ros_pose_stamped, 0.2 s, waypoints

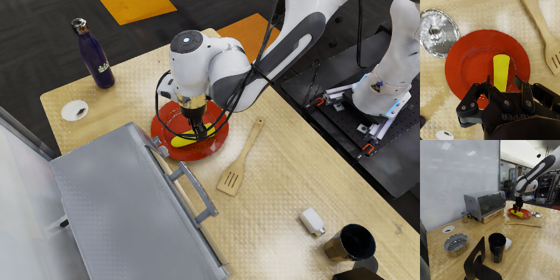R 640 -197 45, -2 0 -100, 17 98 0, 68. Camera 853 214 747, -28 -44 -85, -84 54 0
pose: {position: {x: 0.6401, y: -0.1966, z: 0.0447}, orientation: {x: -0.088, y: -0.996, z: -0.001, w: 0.011}}
gripper: {position: 0.0677}

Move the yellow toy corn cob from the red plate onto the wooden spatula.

pose: {position: {x: 0.6445, y: -0.1985, z: 0.0311}, orientation: {x: -0.085, y: -0.996, z: 0.000, w: 0.003}}
gripper: {position: 0.0681}
